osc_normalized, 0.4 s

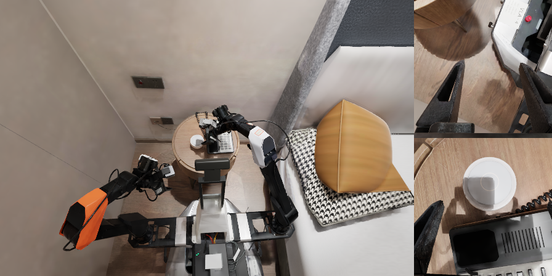R 419 14 247, 15 67 -73, 98 -20 2, 100. L 168 198 248, 17 -47 -87, -94 -34 0, 55. Camera -99 28 1119, 50 -3 -87, -6 -100 0

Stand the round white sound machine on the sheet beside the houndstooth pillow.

[0.024, 0.035, 0.003, 0.009, -0.001, -0.014, -1.00, 0.000, 0.000, 0.000, 0.000, 0.000, 0.000, -0.10]
